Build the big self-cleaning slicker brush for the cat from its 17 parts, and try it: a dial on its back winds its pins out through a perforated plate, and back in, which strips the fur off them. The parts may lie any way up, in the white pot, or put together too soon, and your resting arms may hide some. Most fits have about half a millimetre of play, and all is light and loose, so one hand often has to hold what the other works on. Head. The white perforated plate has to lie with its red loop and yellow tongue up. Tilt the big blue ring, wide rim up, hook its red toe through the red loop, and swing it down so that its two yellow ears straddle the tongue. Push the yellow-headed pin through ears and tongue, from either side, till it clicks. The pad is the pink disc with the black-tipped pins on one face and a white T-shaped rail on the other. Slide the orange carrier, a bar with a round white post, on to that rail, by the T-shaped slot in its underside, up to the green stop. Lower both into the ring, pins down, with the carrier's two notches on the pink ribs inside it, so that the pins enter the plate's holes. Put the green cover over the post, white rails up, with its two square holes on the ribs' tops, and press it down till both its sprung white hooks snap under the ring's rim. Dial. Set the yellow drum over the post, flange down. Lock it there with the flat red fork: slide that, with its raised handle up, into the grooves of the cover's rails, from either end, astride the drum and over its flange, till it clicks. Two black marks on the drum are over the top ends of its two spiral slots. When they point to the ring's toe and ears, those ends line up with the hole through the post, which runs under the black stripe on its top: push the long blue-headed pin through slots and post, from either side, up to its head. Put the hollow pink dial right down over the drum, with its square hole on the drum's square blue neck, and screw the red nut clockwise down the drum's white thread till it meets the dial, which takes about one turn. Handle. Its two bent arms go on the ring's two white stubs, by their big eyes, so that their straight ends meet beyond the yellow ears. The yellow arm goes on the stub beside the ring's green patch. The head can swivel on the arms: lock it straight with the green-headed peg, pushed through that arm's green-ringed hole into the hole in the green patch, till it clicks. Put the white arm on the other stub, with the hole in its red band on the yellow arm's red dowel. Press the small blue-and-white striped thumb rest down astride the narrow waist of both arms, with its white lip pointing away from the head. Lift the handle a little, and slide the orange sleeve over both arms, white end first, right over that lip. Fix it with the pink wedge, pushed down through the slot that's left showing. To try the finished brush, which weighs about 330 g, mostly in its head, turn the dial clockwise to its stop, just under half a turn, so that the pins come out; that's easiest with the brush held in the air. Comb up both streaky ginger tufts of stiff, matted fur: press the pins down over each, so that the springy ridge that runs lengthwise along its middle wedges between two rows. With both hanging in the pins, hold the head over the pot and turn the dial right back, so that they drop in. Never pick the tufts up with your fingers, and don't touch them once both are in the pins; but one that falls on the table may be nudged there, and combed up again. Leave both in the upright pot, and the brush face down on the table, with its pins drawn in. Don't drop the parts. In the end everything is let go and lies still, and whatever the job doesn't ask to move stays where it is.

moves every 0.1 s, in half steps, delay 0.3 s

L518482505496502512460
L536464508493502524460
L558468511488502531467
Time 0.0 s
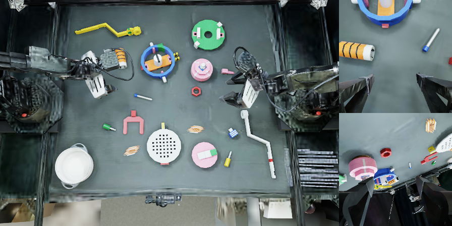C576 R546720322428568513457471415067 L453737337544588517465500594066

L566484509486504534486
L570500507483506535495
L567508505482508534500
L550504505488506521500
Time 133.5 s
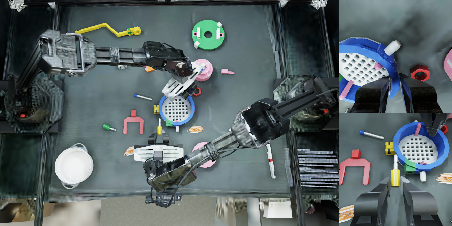C576 R494736291501573569600498500013 L520745322517597482433498426007

R489506502
R491502503
R492500502
R493502500
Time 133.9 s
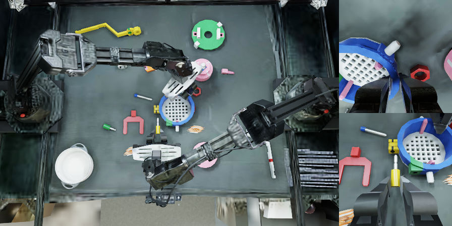C576 R492742292501572569600497502013 L520745322517597482433498426007

R494502501
R494502501
R494500501
R497496501
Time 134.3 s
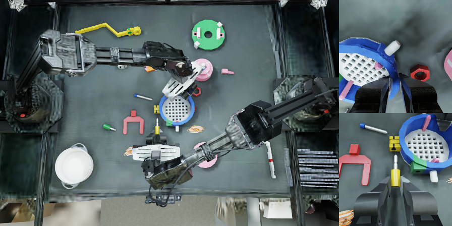C576 R492744292501572569600497503013 L520745322517597482433498426007

R497490501
R497490501
R496488499
R496488499
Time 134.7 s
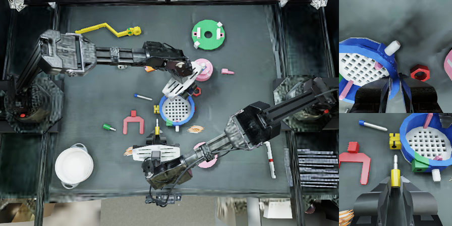C576 R492745292500572569600497503013 L520745322517597482433498426007

R496488502
R496488499
R496488499
R494484501
R496486499
R494486501
R496488502
R496488499
R496484499
R497488501
R496488499
R494486501
R496488502
R496488502
R497488501
R496486502
R497488501
R496486499
R496486499
R497486501
R497488501 L496504502
R497488501 L496504502502502501494
R496488502 L497504505
R497488501 L494508505503502502494
R497488501 L494508505
R496486499 L494508505
R496488502 L494508505
R494484501 L494508505
R497486501 L495506507
R496486499 L494508505
R496486502 L493508503
R496486502 L494508505
R497488501 L495508504
R494486501 L495508504
R496488502 L494508505
R496488499 L495508504
R497488501 L494508505
R496488499 L494508505
R497488501 L495508504
R496488502 L493508503
R497488501 L494508505
R496488502 L494508505
R496486499 L494508505
R496486499 L493508503
R496488502 L494508505
R497486501 L494508505
R496488499 L495508504
R496486502 L494508505
R497488501 L494508505
R497488501 L493508503
R497488501 L493510500
R496486502 L492512497
R496486502 L493510495502504504494
R497488501 L492512497
R498488499 L492512494
R497488498 L492512497
R498488499 L492512494
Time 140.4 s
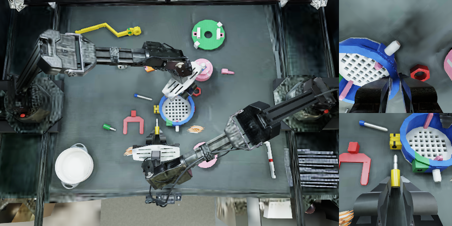C576 R492745292500572569600497502013 L520745322517597482433498426007

R497488498 L492512497
R497488498 L492514497
R497488498 L492512497
R498488499 L492512497
R497488498 L493512495
R497488498 L489514498502502504494
R498490499 L493512495
R497490498 L492512497
R498490499 L492510497
R497490498 L492512497
R497490498 L492514497
R497488498 L492512497
R497490498 L492512497
R497488498 L493510495
R498492499 L492510497
R497490498 L493512495
R496488499 L492512497
R497490498 L492512497
R497490498 L492510497
R497490498 L492512497
R498490496 L493512495
R497490498 L492512494
R498490496 L490516493501504506494
R497490498 L490516493501504506494
R497490498 L491516496501504506494
R497490498 L490516493501504506494
R497490498 L490516493501504506494
R497490498 L490516493501504506494
R497490498 L490514493502504504494
R498490499 L491516496501504506494
R498490496 L490516493501504506494
R497490498 L490516493501504506494
R497490498 L490516493501504506494
R497488498 L492514494502504504494
R497490498 L490514493501504506494
R497490498 L492514494502504504494
R498490499 L492514494502504504494
R497490498 L490516493501504506494
R497490498 L490516493501504506494
R498492499 L492514494502504504494
R497490498 L492514494502504504494
R497490498 L490516493501504506494
R497490498 L490516493501504506494
R497490498 L492516494502504504494
R497490498 L490516493501504506494
R497490498 L492514494502504504494
R497490501 L490516493501504506494
R498492499 L491516492501504506494
R497492498 L493516493502504504494
R497490498 L490518490501504506494
R497492498 L491516492501504506494
R497490498 L491518492501504506494
R497490498 L491518492502504504494
R497492498 L491516492502504504494
R498492499 L491514492501504506494
R497490498 L491518492501504506494
R498492499 L491516492502504504494
R497492498 L490518490501504506494
R497490498 L491518492501504506494
R497490498 L491516492501504506494
R497490498 L491516492501504506494
R498492499 L491516492502504504494
R498490496 L491516489501504506494
R497490498 L492516490502504504494
R497492498 L491518492501504506494
R497492498 L491516492501504506494
R497490498 L491516492501504506494
R497490498 L491516492501504506494
R497492498 L491516492501504506494
R497492498 L491516492502504504494
R497490498 L491516489502504504494
R497490498 L491516492501504506494
R498490499 L490516490501504506494
R497492498 L491516492502504504494
R497492498 L491518492501504506494
R496496502 L490516490501504506494
R495502507 L491516492502504504494
R495504511499500504490 L491516492501504506494
R497506518 L490516490501504506494
R499504512 L491516492502504504494
R499496509 L491518492501504506494
R500494510 L491518489501504506494
R499494512 L491518489501504506494
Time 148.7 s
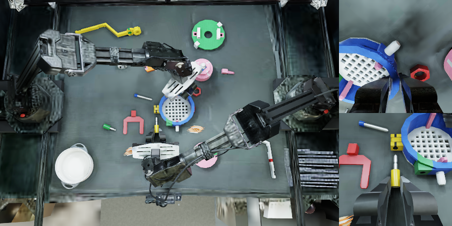C576 R491747294500572569600499502013 L520745322517597482433498426007

R498490513 L491516492501504506494
R498488511 L491518492501504506494
R498486503 L491516489502504504494
R498486499 L492516490502504504494
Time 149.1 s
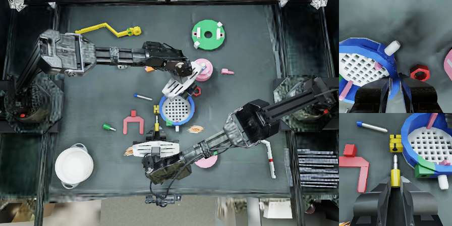C576 R491749296500572569600498502013 L520745322517597482433498426007

R498486499 L491516492501504506494
R498486499 L490516493501504506494
R498486499 L491518492501504506494
R498488499 L491518492501504506494
R498488499 L491518492501504506494
R498486499 L491516492502504504494
R498488499 L490516490501504506494
R498488499 L491516492501504506494
R498486499 L491516492502504504494
R498486499 L491516492501504506494
R498486499 L491516492502504504494
R498488499 L490518490501504506494
R498486499 L491516492501504506494
R499490497 L491516489501504506494
R500492500 L490518490501504506494
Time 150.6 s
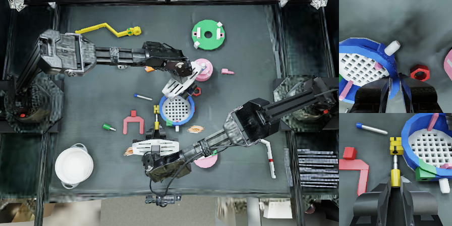C576 R491748297500572569600499502013 L520745322517597482433498426007

R499492502 L490518493501504506494
R499492502 L491516492501504506494
R498492499 L490518490501504506494
R500492500 L491518492501504506494
R500492500 L490518490501504506494
R498492499 L491516492502504504494
R498490499 L491516492502504504494
R499492502 L491518492501504506494
R499490502500502500490 L491518492501504506494
R499490502 L490518490501504506494
R497490501 L491518489501504506494
R498494499 L490518490501504506494
R497496498 L491516492501504506494
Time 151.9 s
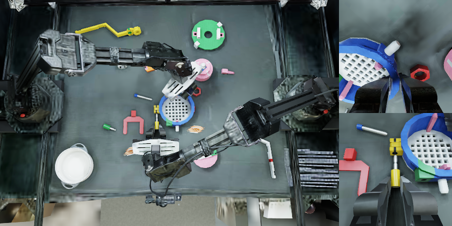C576 R491747297500572570600498501013 L520745322517597482433498426007

R497494498 L491516492502504504494
R497496498 L491514492502504504494
R498496496 L491516489501504506494
R498496499 L490516490501504506494
R497496498 L493516493502504504494
R497496498 L490518490501504506494
R497496498 L491518492501504506494
R497496498 L493516493502504504494
R497496498 L491518492501504506494
L491516492501504506494
L491518492501504506494
L491516492502504504494
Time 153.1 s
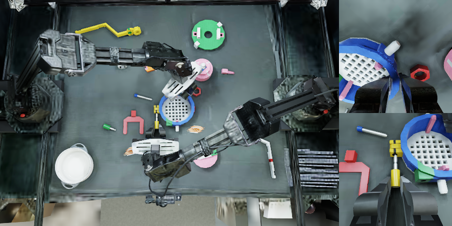C576 R491747297500572570600499501013 L520745322517597482433498426007

L491516492502504504494
L491516489501504506494
L490516490501504506494
L492516490502504504494
L493516493502504504494
L491516492501504506494
L491516492501504506494
L490518490501504506494
L491516492501504506494
R503502499 L491516492502504504494
R503506499 L491516489501504506494
R504506498 L491516489501504506494
R504506498 L491516492501504506494
R503504499 L490518490501504506494
R503502499 L491516492502504504494
L490518490501504506494
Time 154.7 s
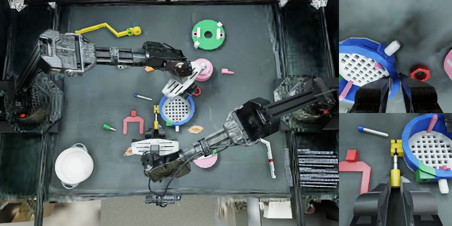C576 R491747297500572569600499501013 L520745322517597482433498426007

L491516492501504506494
R503504499 L491516492501504506494
R503504499 L491514492502504504494
L491516492502504504494
L491518492501504506494
R503504499 L491516492501504506494
L491516492501504506494
L491518492501504506494
L490516490501504506494
L491516492502504504494
L491516492501504506494
L491518492501504506494
L491516492502504504494
L491516492501504506494
L491518492501504506494
R499502497 L491516492501504506494
R501504498 L491516489502504504494
R501506498 L490516490501504506494
R500504500 L491516492501504506494
L491516492501504506494
R500500500 L491518489501504506494
L490516490501504506494
L490516490501504506494
L491518492501504506494
L491518492501504506494
L490518490501504506494
L491518492501504506494
L491516492502504504494
L490516490501504506494
L491516492501504506494
L491516492501504506494
L490518490501504506494
L490516490501504506494
L491516492502504504494
L491518492501504506494
L491516492502504504494
L491516492501504506494
L492516490501504506494
L491518492501504506494
L490516490501504506494
R499502502 L490516490501504506494
R499504502 L490516493501504506494
R499504502 L491518489501504506494
R501506503 L490516490501504506494
R502506501 L490516490501504506494
R501506503 L490518493501504506494
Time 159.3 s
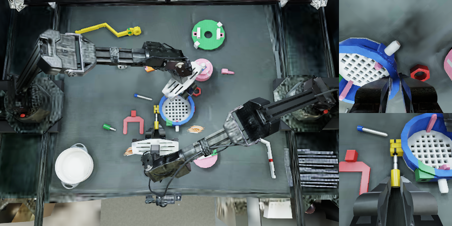C576 R491747297500572569600499501013 L520745322517597482433498426007

R501506503 L491518492501504506494
R502506501 L491518489501504506494
R502504501 L490516490501504506494
R502504501 L491516492502504504494
R502504501 L490518490501504506494
R502504501 L492516490501504506494
R502506501 L490518490501504506494
R501504503 L490518490501504506494
R501504503 L491516492501504506494
R501504503 L491518492501504506494
R502504501 L490516490501504506494
R502506501 L491516492502504504494
R502506501 L491516492502504504494
R502506501 L491516492501504506494
R502504501 L490516490501504506494
R503506502 L491518492501504506494
R502504501 L490518490501504506494
R502504501 L491518489501504506494
R502506501 L492516490501504506494
R502506501 L491518492501504506494
R502506501 L491516492502504504494
R500506507 L491516492502504504494
R501506513 L491518492501504506494
R500504514500502500490 L490516490501504506494
R500504517 L491518489501504506494
R502502518 L491516492502504504494
R502502518 L491518492501504506494
R501502516501504498490 L490518490501504506494
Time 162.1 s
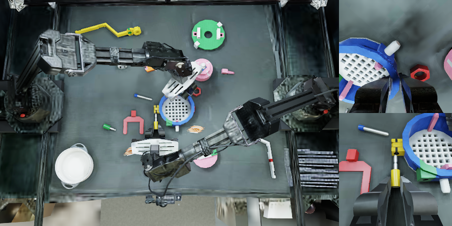C576 R490747297500572569600500501013 L520745322517597482433498426007

R501500516 L491516492502504504494
R499498519 L491516492502504504494
R499502516 L491518492501504506494
R500502514 L490518490501504506494
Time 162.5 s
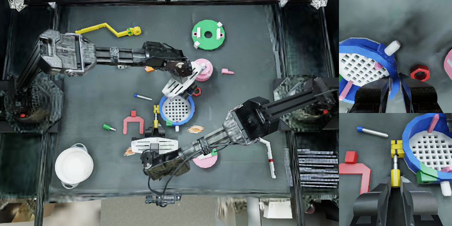C576 R491748298501572569600499500013 L520745322517597482433498426007

R500502514 L490518490501504506494
R500502514 L491516492501502506494
R499502512 L491516492502504504494
R501502513 L491518492501504506494
R501502513 L492518490501504506494
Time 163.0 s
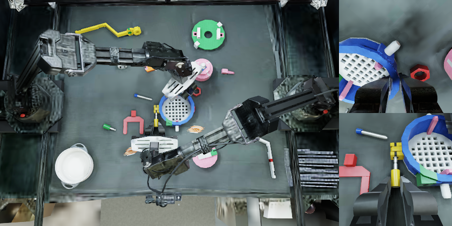C576 R491748299501572569600499499013 L520745322517597482433498426007

R499502512 L491518492501504506494
R500502510 L490516490501504506494
R501502513 L490516490501504506494
R499502512 L490516490502504504494
R500502510 L491518492501502506494
R499502512 L491518492501504506494
R499500512 L491518492501504506494
R499502512 L490516490501504506494
R500504510 L490516490501504506494
R500502510 L490516490501502506494
R500502510 L491518492501504506494
R499502512 L491516492502504504494
R500502510 L490518490501504506494
R500504510 L492516490501504506494
R500502510 L491516492501504506494
R500502510 L490516490501502506494
R499502512 L491514492
R500502510 L492516490
R500502510 L490518490501504506494
R499500516 L490518493501504506494
R500502522 L492516490501504506494
R501502527 L492518490502504504494
R500500532 L490516490501502506494
R500500500 L491516492
R500500500500500500490 L490518493501504506494
L492516490
R499502504 L492516490
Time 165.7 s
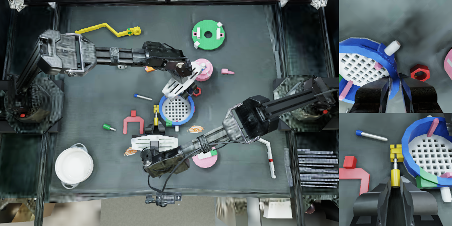C576 R491748300501572570600499500013 L520745322517597482432498426007

L490516490501502506494
R499500512 L491516492
R497500518500502500490 L491518492501502506494
R499500516 L493516493
R499500519 L491518492501502506494
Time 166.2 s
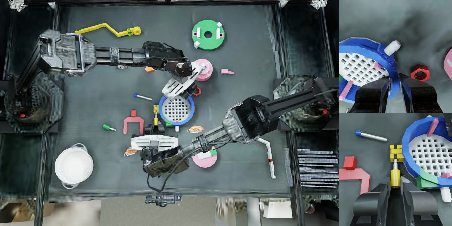C576 R491748300501572570600499499013 L520745322517597482432498426007

R498502523500506500490 L491516492501502506494
R498500528 L491516492
R498500528500506500490 L491514492502504504494
R497502525500506500490 L490516490501502506494
R498502528500506500490 L492516490
R496500527500506500490 L490518493501502506494
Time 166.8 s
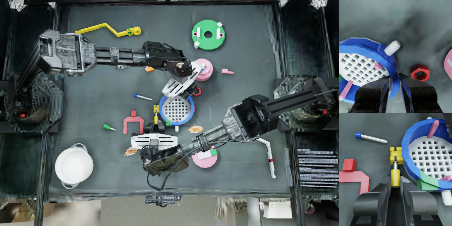C576 R491748302502572570600499499013 L520745322517597482432498426007

R497500529500506500490 L491518492501502506494
R498500528 L491518492501504506494
R496500527499506502490 L490518490501502506494
R496500527499506502490 L491514492
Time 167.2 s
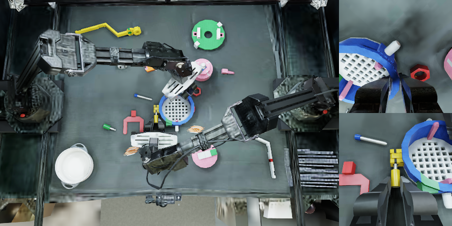C576 R490748303502572570600499498013 L520745322517597482432498427007

R498500528500506500490 L491516492501502506494
R498500528 L491518492501502506494
R498500528500506500490 L490518490501502506494
R498500528 L490518490501502506494
R498500528 L492516490501504506494
R498500528500506500490 L492516490501504506494
R496500527 L491516492
R497500525 L491516489
R498500523 L491516489
R497500522 L490518490501502506494
R497500522 L490518493
R500502522 L491516492
R499500519 L492516490
R499502519 L491518492
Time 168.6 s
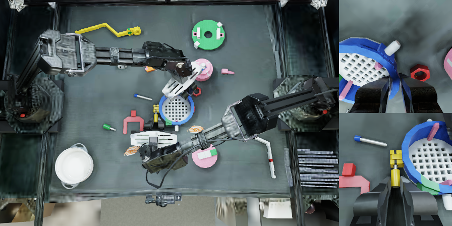C576 R490748303503572570600499497013 L520745322517597482432499427007

R499502516 L491516492
R499500516 L492516490
R499500516 L492516490
R500502517 L492516490
R499500516 L492516490
R500502517 L491518492
R499500516 L490518490501502506494
R500500517 L490518490
R498500520 L492516490
R499500526500506500490 L492516490
R499500526 L492516490
R498500528 L491518489
R500500529500506500490 L491518489
R498500530500506500490 L491516492
R498500530500506500490 L491516492
R498500535500508500490 L491518489
R498500535500508500490 L492516490
R498500535500506500490 L491518489
R499500536500508500490 L492518490
R499500536500508500490 L491518492
R499502533500506500490 L491518489
R501502534501506498490 L492516490
R499502536500508500490 L491516492
R499500533500508500490 L492516490
R499502533500506500490 L491518489
R499500533500506500490 L492516490
R501502534501508498490 L492516490
R499502533500508500490 L491518489
R498500535500506500490 L491516492
R498500535500506500490 L491516489
R499500536503506499490 L491516489
R498496535503506499490 L492516490
R499496536503506499490 L492516490
R499494536504506501490 L492516490
R498492538504506501490 L491516489
R497488539504506501490 L492514490
R498492538504506501490 L491516489
R498490535504506501490 L492518487
R498490535504506501490 L491518489
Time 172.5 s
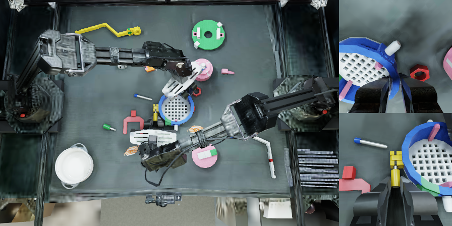C576 R490748305503572569600499496013 L520745322517597483431499427007

R497492532504506501490 L492518487
R499492533504506501490 L491518489
R499490533504506501490 L492516487
R497490532504506501490 L494518488
R497492532504506501490 L492518487
R497490532504506501490 L494516488
R498490530504504501490 L491516489
R498490530504504501490 L492516487
R498490530504506501490 L494516488
R498492530504506501490 L494516488
R499494526504504501490 L492518487
R499494519503502499490 L490518486500500507494
R499494516 L491518489
R499498512502502501490 L492514487
R499498504500500500490 L492516490
R500498500 L492516487
L492516487
L492516487
L491516489
L492516487
L491516489
L492516487
L491516489
L492516487
L492516487
L494512488
L492514487
L491516489
L492516487
L492516487
L491516489
L494516488
L491516489
R500498500500500500514 L492516487
R500500500500500500509 L492516487
R500500500500500500506 L492516487
L491516484
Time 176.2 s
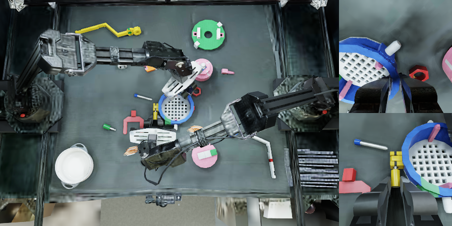C576 R490748305503572569600499496014 L520745322517597483431499427007

L492514487
L491516484
L492516487
L491518489
L492516487
L492516487
L492516487
L492514487
L493514485
L491516484
L492516487
L492516487
L491516489
L490518486
L493516485
L494516488
L491516484
L492516487
L492516487
L492516487
L490516486
L492516487
L492516487
L492514487
L492516487
L492516487
L492516487
R499490473 L491516484
R499478446 L493514485
R500482444 L492516487
R508460440497494501500 L491516484
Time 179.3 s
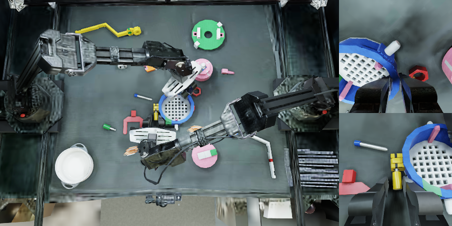C576 R489746305504572569600500495022 L520745323517597483432499427007

R513430446494496501500 L493514485
R526402448487498508500 L492516487
R535384442480498515500 L492516487
R549384439475498519500 L492514487
